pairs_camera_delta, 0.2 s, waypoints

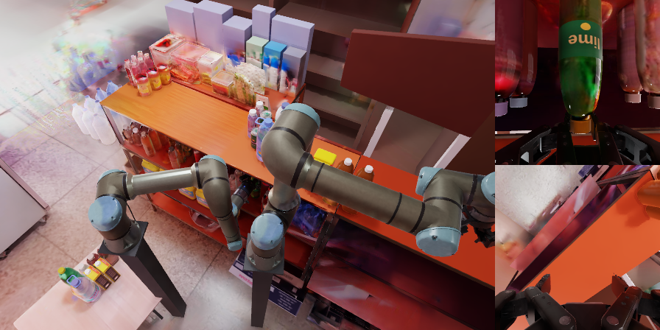R 663 183 866, 38 43 82, -26 -80 54, 88. L 50 52 1657, 46 -60 65, -88 -36 30, 30. Camera 1541, 0 -63 -77

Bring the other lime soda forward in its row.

R: position x=+0 y=+0 z=+0 rotation rx=+0.0 ry=+0.0 rz=+0.1 | L: position x=-1 y=+2 z=+3 rotation rx=+0.0 ry=-0.1 rz=+0.0 grip=+30
